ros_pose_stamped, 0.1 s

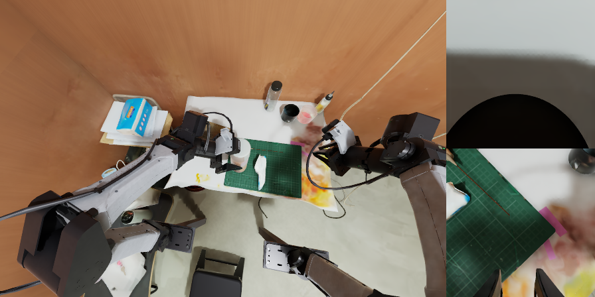R 335 -256 160, 38 42 -82, 72 -69 -2, 25. L 301 0 134, 9 -85 -52, -99 -13 4, 86. Camera 133 -13 643, 34 12 -93, 15 -99 -7
right_pose: {position: {x: 0.3349, y: -0.2561, z: 0.1597}, orientation: {x: -0.879, y: -0.373, z: -0.271, w: 0.124}}
right_gripper: {position: 0.0247}
left_pose: {position: {x: 0.3006, y: -0.0004, z: 0.1343}, orientation: {x: 0.663, y: -0.567, z: 0.356, w: 0.336}}
left_gripper: {position: 0.0855}

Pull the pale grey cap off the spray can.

right_pose: {position: {x: 0.3348, y: -0.2560, z: 0.1600}, orientation: {x: -0.878, y: -0.374, z: -0.271, w: 0.124}}
right_gripper: {position: 0.0250}
left_pose: {position: {x: 0.3037, y: 0.0024, z: 0.1327}, orientation: {x: 0.659, y: -0.563, z: 0.370, w: 0.335}}
left_gripper: {position: 0.0867}
